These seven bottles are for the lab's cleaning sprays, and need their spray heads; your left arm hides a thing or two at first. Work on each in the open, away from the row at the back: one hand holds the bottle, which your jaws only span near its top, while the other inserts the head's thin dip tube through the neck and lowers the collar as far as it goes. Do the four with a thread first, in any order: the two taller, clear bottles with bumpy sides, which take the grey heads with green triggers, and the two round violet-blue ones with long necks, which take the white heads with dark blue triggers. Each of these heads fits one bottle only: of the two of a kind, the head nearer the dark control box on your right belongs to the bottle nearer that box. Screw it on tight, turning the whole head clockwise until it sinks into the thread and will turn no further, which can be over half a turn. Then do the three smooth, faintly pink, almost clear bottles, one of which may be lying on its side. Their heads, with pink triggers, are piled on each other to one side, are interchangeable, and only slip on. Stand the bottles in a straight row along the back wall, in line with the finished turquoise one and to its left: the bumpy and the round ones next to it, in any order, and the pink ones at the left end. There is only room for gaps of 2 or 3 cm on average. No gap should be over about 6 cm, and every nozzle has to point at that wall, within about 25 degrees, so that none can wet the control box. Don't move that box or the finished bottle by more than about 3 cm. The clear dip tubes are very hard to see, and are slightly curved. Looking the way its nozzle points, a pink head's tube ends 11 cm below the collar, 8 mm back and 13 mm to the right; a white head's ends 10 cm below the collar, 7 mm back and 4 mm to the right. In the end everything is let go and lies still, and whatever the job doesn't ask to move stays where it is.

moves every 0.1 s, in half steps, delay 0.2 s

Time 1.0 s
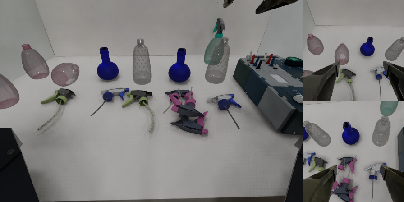C537 R549515342489578561599511505069 L434502336508557582600494495068

R478490496488508489500 L492514494476500505500
R474490495488504489500 L491512496476500505500
R481490498495502494500 L491504498485498504500
R484488501497502498500 L493500500488498503500
R486488502498504499500 L493502500488500503500
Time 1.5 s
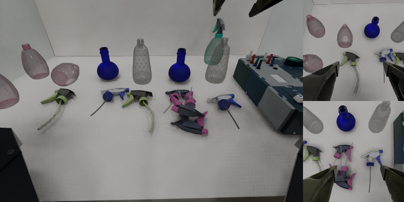C537 R546516340499585553600501500069 L432506333506570571600497495068

R486488502498504499500 L493506500485500504500
R486486502 L494502501488498503500
R488486503 L494500501490498503500
R492488504 L496498502492500501500
R491484506 L498494503
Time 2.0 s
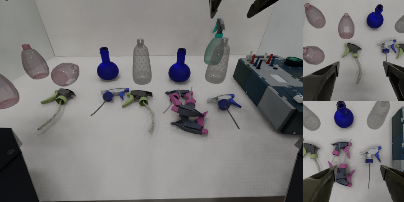C537 R545516340502586551600499499069 L431509332504578563600499495068

R492484504 L496490505
R494486505 L495488506
R495488504 L496488505
R498492503 L495490506
R497494500 L499492504
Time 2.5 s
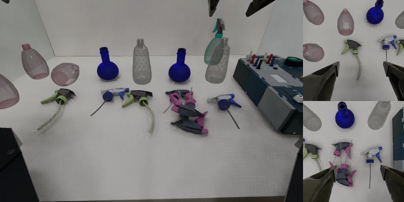C537 R545515340501586551600500498069 L431509332504579562600499495068

L498494503
hold
hold
hold
hold
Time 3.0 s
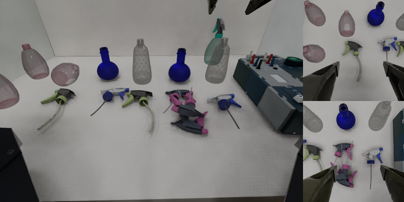C537 R544515340500585552600500499069 L431508333504578562600499495068

hold
R502504504500500503500 L509506502496502499500
R502504507501500508500 L518512503492502497500
R508514513502502517500 L538530506482508494478
R517526518503502522500 L553540510476512492478
R522534521505504526500 L563550512470512493487
R523538522506506529500 L566550512470510493500
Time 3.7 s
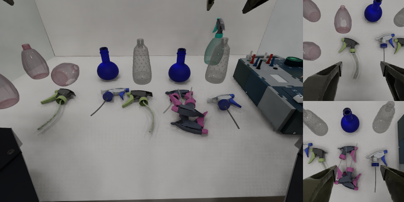C537 R544515343492583555599511499069 L436513334508584554600495493048

R517534518506504525500 L557544510474508495500
R518534516508504523500 L556542512474506498500
R518536516510504523500 L559544512474504498500
R518536519510506523500 L563546509474506501500
R520536520510508520500 L564546511476502502500
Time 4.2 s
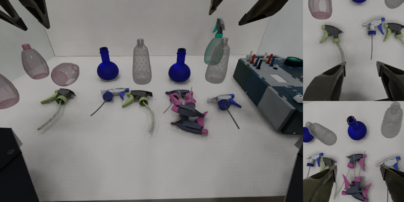C537 R547520348477576561595531498069 L448523336513594533599490490046

R518536519511510518500 L564548511478500503500
R520538517512510517500 L563550512479500504500
R516534509507506510500 L544532508486500502500
R517532510507506508500 L546530509489498504500
R518534513510508507500 L553536510489496504500
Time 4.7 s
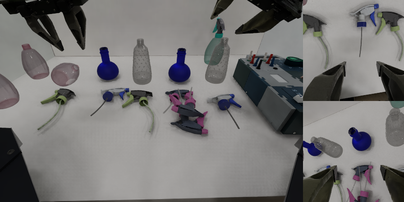C537 R550524354470564571589545497069 L462535339510599514599491492046

R520538517511510508500 L564542511486496505500
R520532510506508505500 L550530507490498503500
R518532509509508502500 L548530509495496504500
R520536510510508500500 L554536511495492504500
R524538515512512501500 L564542511494492505500
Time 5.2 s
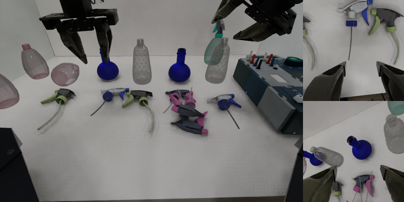C537 R552528358471555578587549498069 L473544341506600505600494497046

R523532510507510500500 L548528506495496504500
R523530510508510496500 L547528508498494503500
R523534510509510492500 L554532511499490502500
R525538514512512491500 L563540512500490503500
R520532507508510493500 L548526509502494501500
